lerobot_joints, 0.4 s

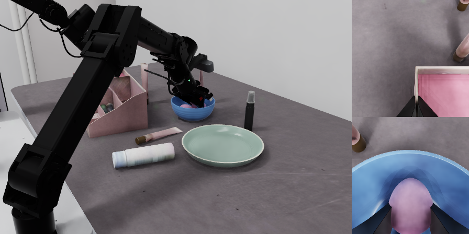R joints 29 140 118 -34 11 19, 541 -43 31, 55 9 -83, 12 -99 -3, 31. L joints -12 86 54 -18 1 0, 383 223 111, 63 -13 -77, -21 -98 0, 2. Camera -55 -793 415, 52 75 -40, 82 -57 0
{"right_j1.pos": 29.0, "right_j2.pos": 140.3, "right_j3.pos": 117.9, "right_j4.pos": -34.4, "right_j5.pos": 11.3, "right_j6.pos": 19.0, "right_grip.pos": 33, "left_j1.pos": -12.4, "left_j2.pos": 85.5, "left_j3.pos": 53.5, "left_j4.pos": -18.2, "left_j5.pos": 0.5, "left_j6.pos": 0.2, "left_grip.pos": 2}

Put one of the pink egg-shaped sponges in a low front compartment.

{"right_j1.pos": 29.0, "right_j2.pos": 139.3, "right_j3.pos": 120.5, "right_j4.pos": -38.4, "right_j5.pos": 11.4, "right_j6.pos": 18.8, "right_grip.pos": 31, "left_j1.pos": -12.4, "left_j2.pos": 85.5, "left_j3.pos": 53.5, "left_j4.pos": -18.2, "left_j5.pos": 0.5, "left_j6.pos": 0.2, "left_grip.pos": 0}
